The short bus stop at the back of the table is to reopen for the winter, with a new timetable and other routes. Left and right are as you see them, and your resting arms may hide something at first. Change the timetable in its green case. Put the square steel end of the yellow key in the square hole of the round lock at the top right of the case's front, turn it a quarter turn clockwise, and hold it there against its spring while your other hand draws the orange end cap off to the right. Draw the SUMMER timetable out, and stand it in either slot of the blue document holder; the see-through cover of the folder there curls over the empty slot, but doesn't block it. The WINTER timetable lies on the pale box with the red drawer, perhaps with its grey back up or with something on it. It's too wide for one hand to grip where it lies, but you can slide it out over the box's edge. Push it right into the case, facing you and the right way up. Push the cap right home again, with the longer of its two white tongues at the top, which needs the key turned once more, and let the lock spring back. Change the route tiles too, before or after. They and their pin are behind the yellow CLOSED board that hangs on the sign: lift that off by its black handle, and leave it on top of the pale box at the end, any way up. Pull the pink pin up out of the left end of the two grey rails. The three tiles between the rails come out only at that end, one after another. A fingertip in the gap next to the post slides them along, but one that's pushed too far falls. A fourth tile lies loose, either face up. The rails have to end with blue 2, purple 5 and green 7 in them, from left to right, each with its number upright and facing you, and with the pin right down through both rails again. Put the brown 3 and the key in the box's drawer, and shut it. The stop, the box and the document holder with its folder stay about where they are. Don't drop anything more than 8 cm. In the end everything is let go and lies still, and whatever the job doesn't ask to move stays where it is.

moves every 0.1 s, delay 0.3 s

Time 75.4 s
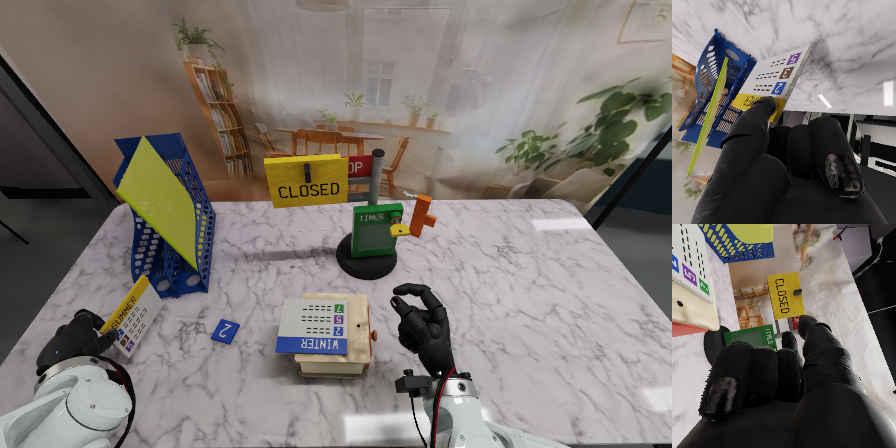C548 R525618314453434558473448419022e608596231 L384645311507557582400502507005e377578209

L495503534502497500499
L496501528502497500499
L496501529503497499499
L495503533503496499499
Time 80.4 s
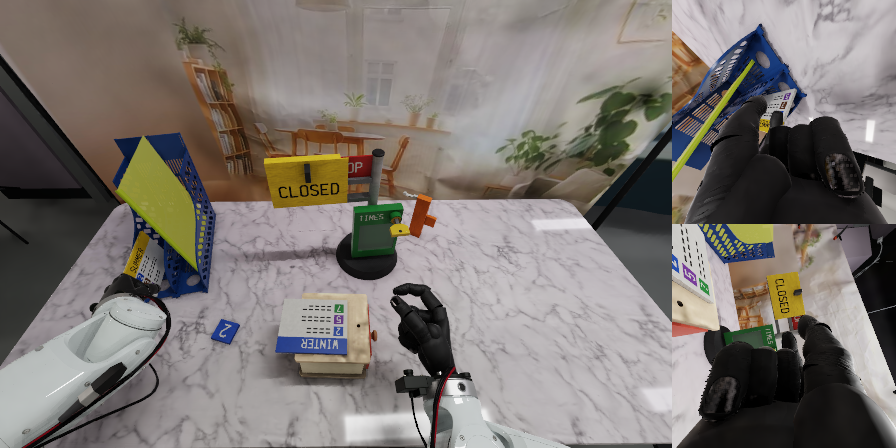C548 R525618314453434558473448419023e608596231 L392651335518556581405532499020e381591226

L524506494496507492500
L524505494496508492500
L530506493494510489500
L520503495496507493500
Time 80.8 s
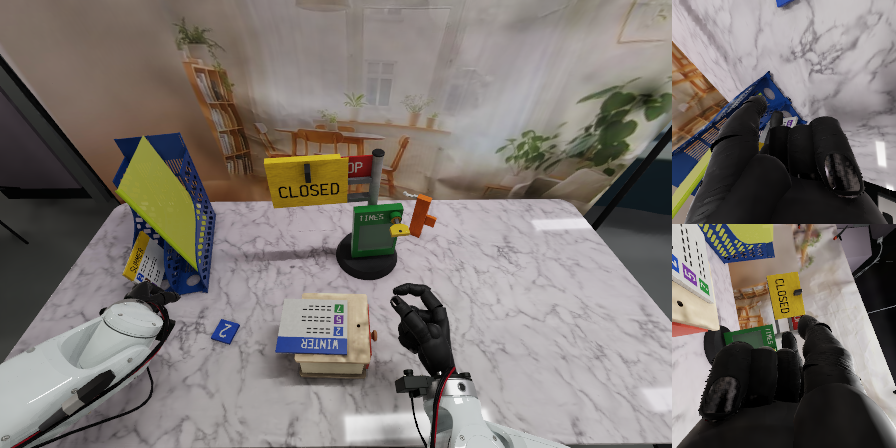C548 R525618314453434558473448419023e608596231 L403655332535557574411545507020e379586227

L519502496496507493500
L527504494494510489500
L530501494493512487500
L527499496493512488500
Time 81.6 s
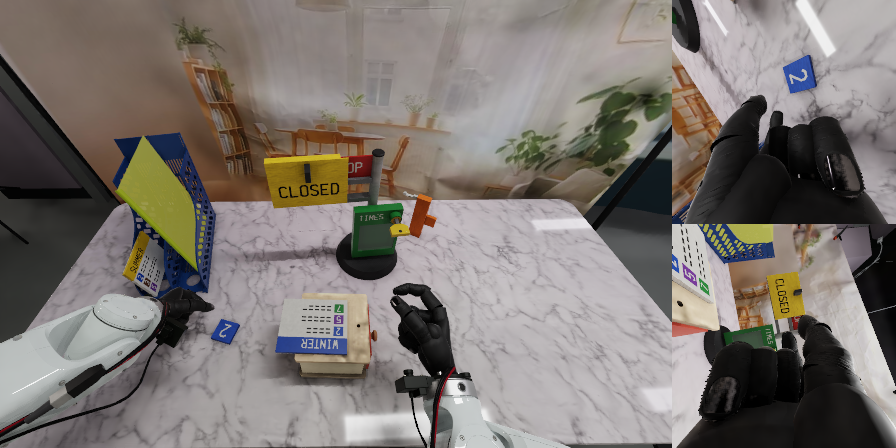C548 R525618314453434558473448419023e608596231 L425658327570552550433572519020e376581229

L521492500492512489500
L520492501492512490500
L520492501492512490500
L521491501492512489500
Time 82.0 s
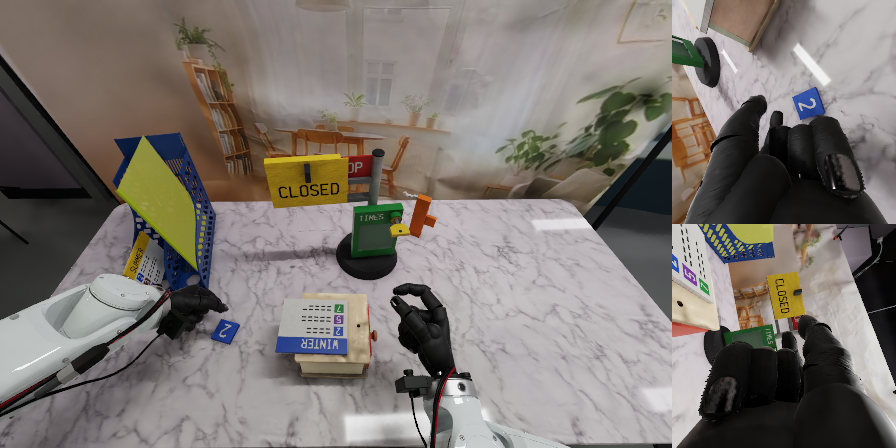C548 R525618314453434558473448419023e608596231 L435656325585543530450584520020e377580234

L521492501492512489500
L521492502492512489500
L522492502492512489500
L523491502492512489500
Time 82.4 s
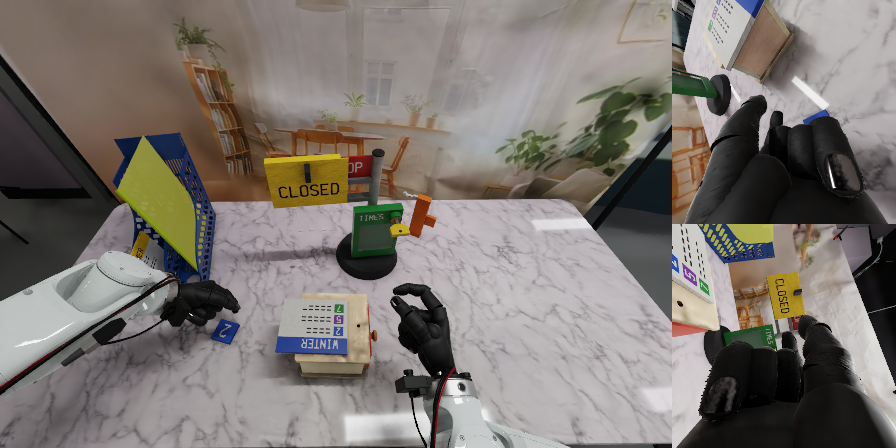C548 R525618314453434558473448419023e608596231 L444653324595531509468593516020e379583241

L523492501492512489500
L522492501492512489500
L514496502495507494500
L512500502498504496500
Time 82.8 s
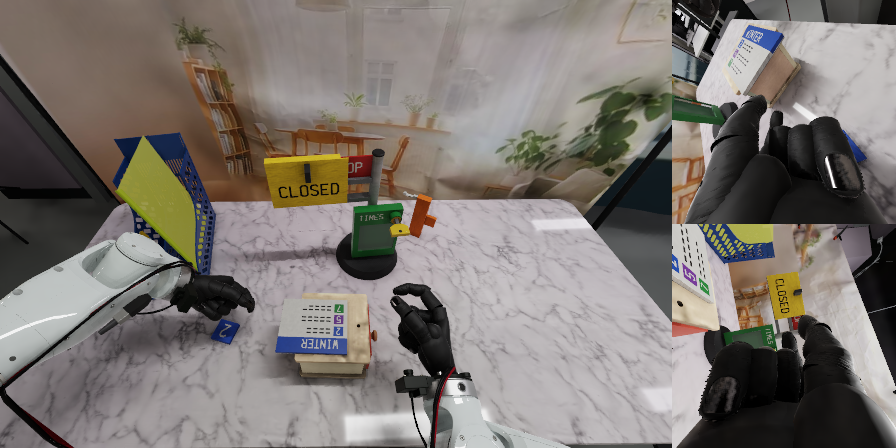C548 R525618314453434558473448419023e608596231 L452649323598515489486599509020e384586250

L513503499498504496500
L514504497497504497500
L512503498497503498500
L508502499498502498500
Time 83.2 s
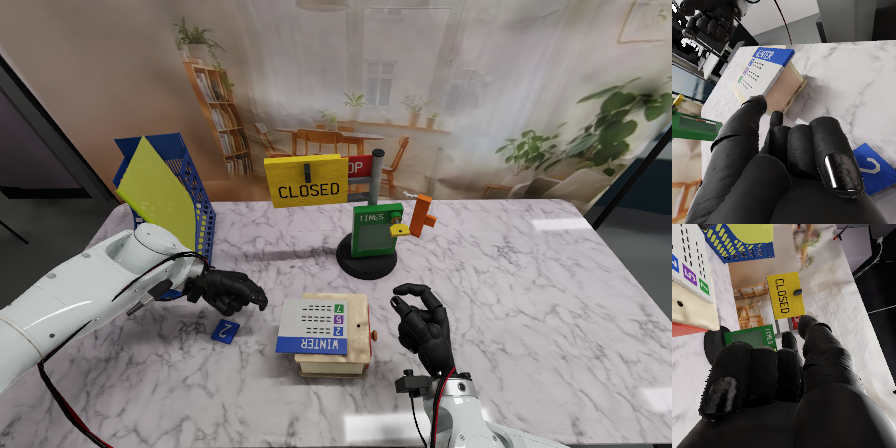C548 R525618314453434558473448419023e608596231 L459648323597505478496600503020e389588257

L506503499500501499507
L506504499500500500507
L507505498
L507506497
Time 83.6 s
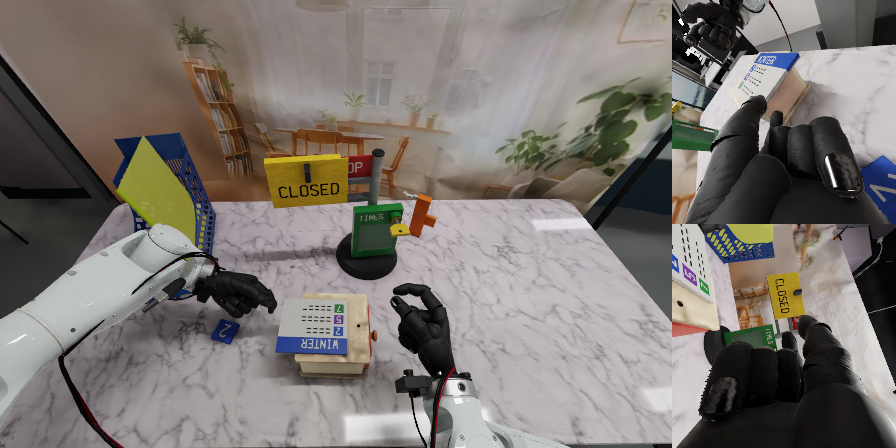C548 R525618314453434558473448419023e608596231 L462649323597501475499600500020e392590260

L505505497
L503503498
L501502498
L501501499
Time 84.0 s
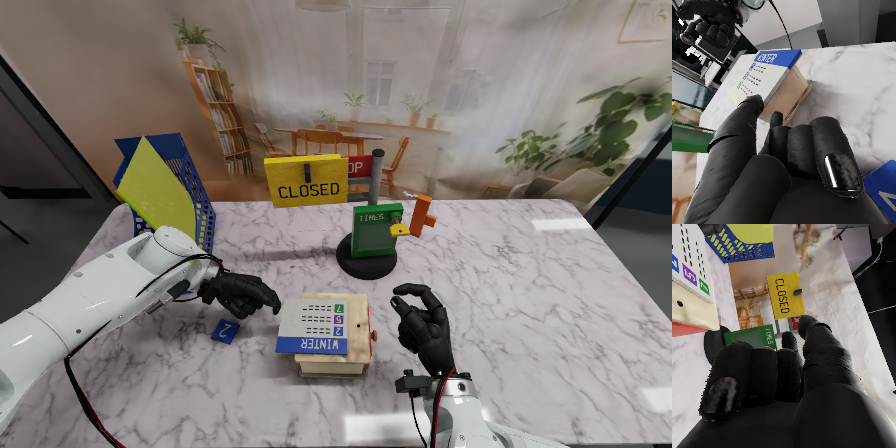C548 R525618314453434558473448419023e608596231 L465650323597501475499600500025e393590260

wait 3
L505500498
L509500497
L516498495500501499496
L520498495
L514498497
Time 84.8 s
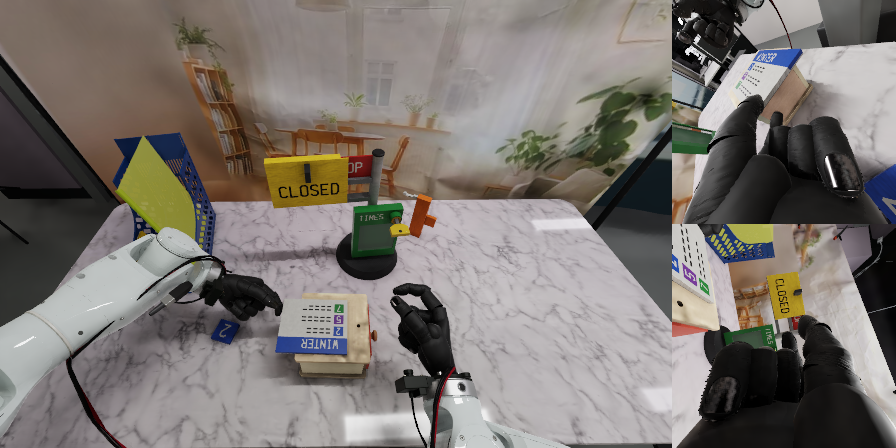C548 R525618314453434558473448419023e608596231 L466651322597501475499600500025e393591260

L510498498
L509498499
L507498499
L503498500
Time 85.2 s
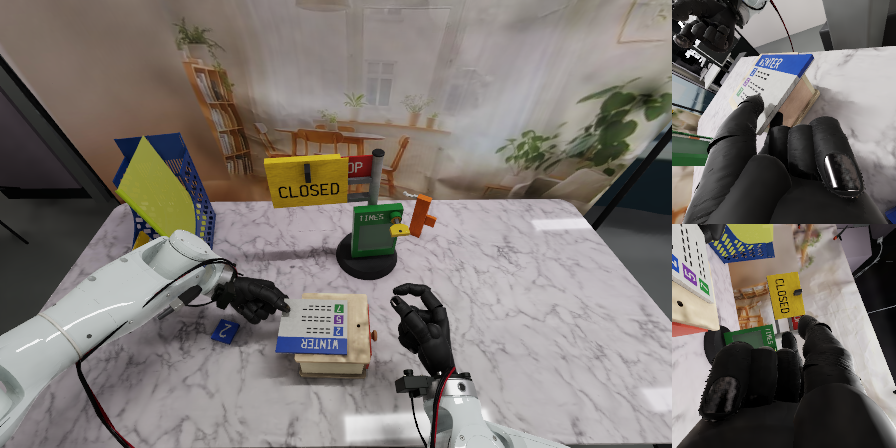C548 R525618314453434558473448419023e608596231 L472650320597500474500600500025e394592260

L500499501501500500476
L500499501501500500476
hold
hold
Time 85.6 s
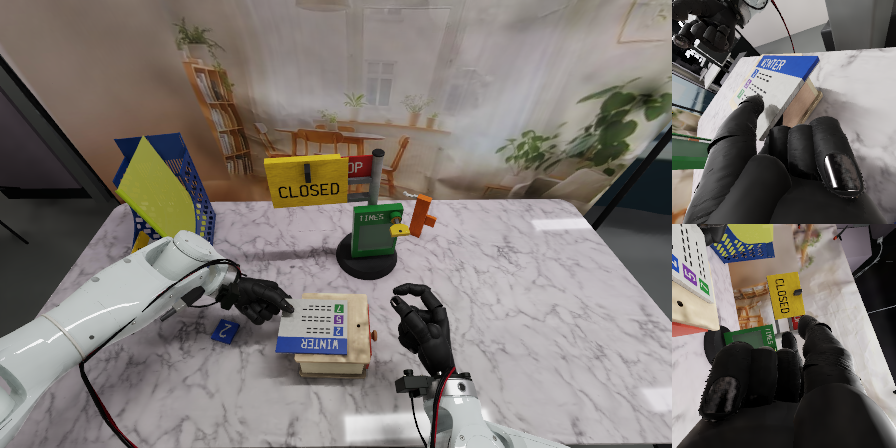C548 R525618314453434558473448419023e608596231 L474650320596500474500600500015e395593260

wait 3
L500493501
L500487501
L500483501
L500482501
L500488501
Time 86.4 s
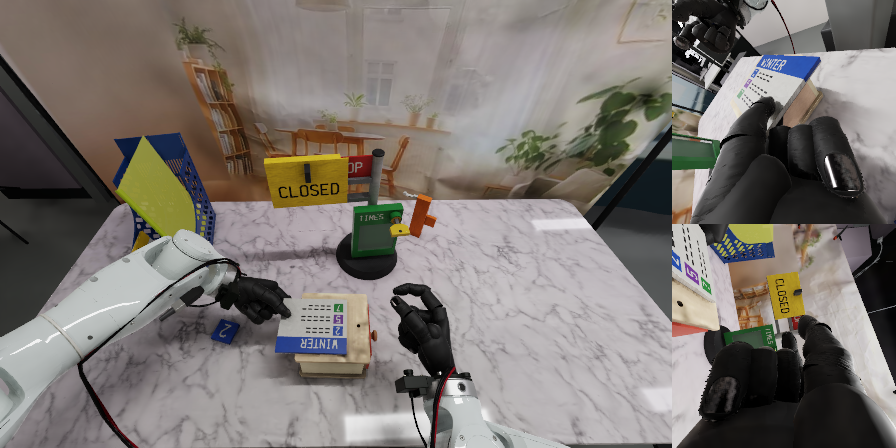C548 R525618314453434558473448419023e608596231 L474649320596500474500600500006e394592260

L501494501
L501498500
L501498500
L501498500
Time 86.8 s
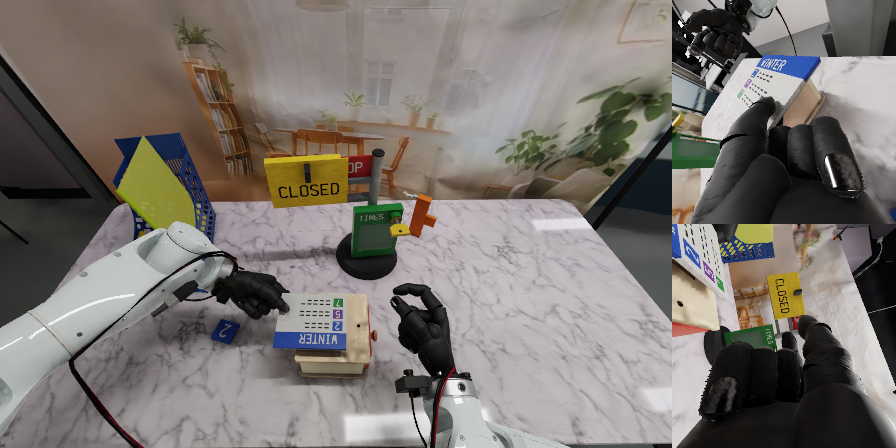C548 R525618314453434558473448419023e608596231 L474644320597501474499600501006e393591260

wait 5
L500493500
L500487500
L499481502503496498498
L498478503506493496498
L496484502509489494498
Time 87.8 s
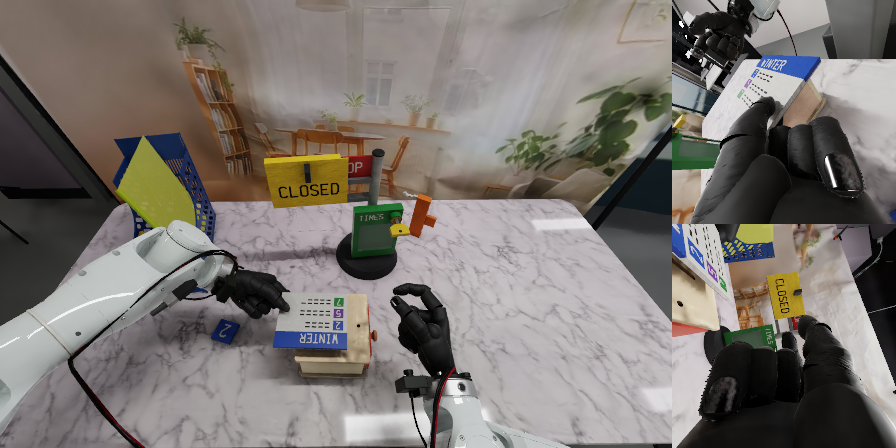C548 R525618314453434558473448419023e608596231 L474643320596500474500600500006e392591260

L495489502510487493498
L495493500510487493498
L495493500511487493498
L496493500510487492498
